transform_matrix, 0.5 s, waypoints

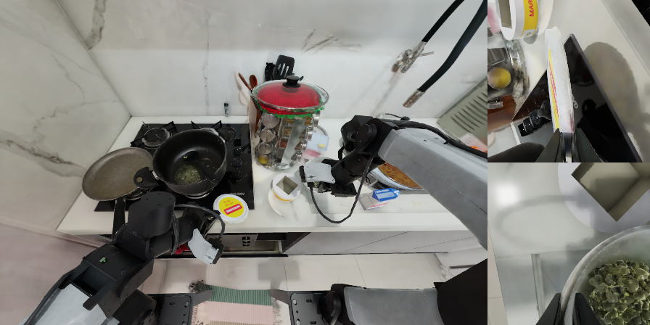R 287 -249 115, 8 15 -99, 100 -4 8, 9. L 214 72 104, 52 -60 -60, -45 40 -79, 8. Camera 59 -3 554, 60 -2 -80, -1 -100 1
right matrix: 0.026 0.996 0.080 0.287 0.989 -0.038 0.145 -0.249 0.148 0.076 -0.986 0.115; gripper: 0.009
left matrix: -0.724 -0.454 0.519 0.214 -0.687 0.404 -0.604 0.072 0.065 -0.794 -0.605 0.104; gripper: 0.008

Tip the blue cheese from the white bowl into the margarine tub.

right matrix: -0.141 0.979 0.146 0.298 0.967 0.168 -0.192 -0.245 -0.212 0.114 -0.971 0.129; gripper: 0.000
left gripper: 0.000
